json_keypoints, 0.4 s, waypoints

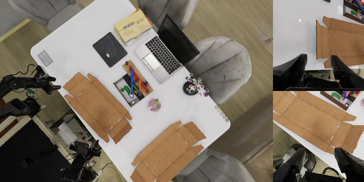R 215 -131 168, 43 32 -85, 59 -80 0, 61. L 251 258 129, 47 -28 -84, 1 -95 32, 49. Camera 533 -142 1063, 6 7 -100, 77 -64 0
{"right": {"points": [163.5, -168.9, 269.4, 190.9, -98.2, 167.9, 239.1, -163.6, 167.8]}, "left": {"points": [194.0, 290.6, 229.0, 251.1, 224.9, 139.5, 250.7, 290.2, 117.8]}}

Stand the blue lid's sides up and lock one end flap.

{"right": {"points": [185.8, -122.9, 264.1, 197.1, -63.0, 154.2, 246.6, -118.9, 154.1]}, "left": {"points": [249.0, 301.3, 213.9, 282.5, 220.4, 127.4, 280.8, 267.2, 100.1]}}
